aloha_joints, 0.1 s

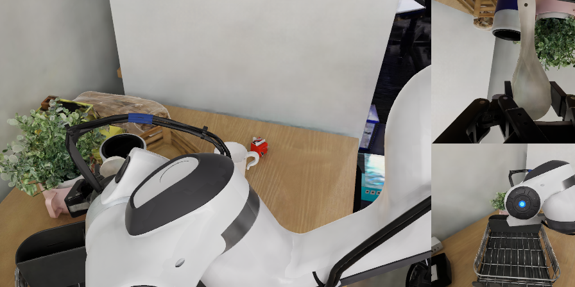R joints 50 41 -38 -94 -58 124 108, 743 58 271, 47 -81 -36, 83 55 -14, 45. Camera 477 502 736, 19 -74 -64, -97 -25 0
[0.879, 0.714, -0.655, -1.642, -1.007, 2.162, 1.894, 0.51]

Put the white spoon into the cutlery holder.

[0.951, 0.827, -0.710, -1.580, -1.078, 2.119, 2.119, 0.05]
